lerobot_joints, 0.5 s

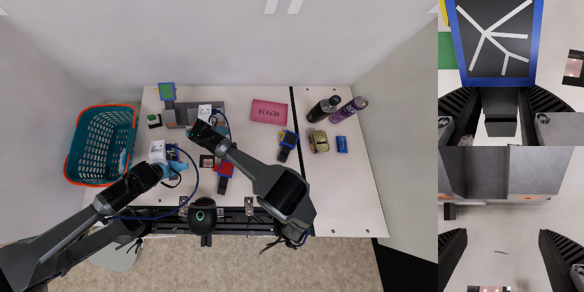R joints 48 119 -95 -21 60 57, 358 15 66, 38 -4 -93, 3 -100 5, 80. L joints -43 73 -42 14 55 -56, 206 171 76, 26 3 -96, 13 -99 1, 36. Camera 111 -27 698, 28 1 -96, 1 -100 -1
{"right_j1.pos": 48.1, "right_j2.pos": 118.9, "right_j3.pos": -94.9, "right_j4.pos": -20.6, "right_j5.pos": 59.5, "right_j6.pos": 56.5, "right_grip.pos": 83, "left_j1.pos": -43.5, "left_j2.pos": 72.6, "left_j3.pos": -42.4, "left_j4.pos": 14.1, "left_j5.pos": 55.3, "left_j6.pos": -56.1, "left_grip.pos": 37}

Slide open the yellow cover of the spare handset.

{"right_j1.pos": 38.9, "right_j2.pos": 107.9, "right_j3.pos": -79.3, "right_j4.pos": -17.2, "right_j5.pos": 55.5, "right_j6.pos": 49.1, "right_grip.pos": 83, "left_j1.pos": -54.3, "left_j2.pos": 88.5, "left_j3.pos": -54.4, "left_j4.pos": 8.6, "left_j5.pos": 59.0, "left_j6.pos": -75.0, "left_grip.pos": 0}
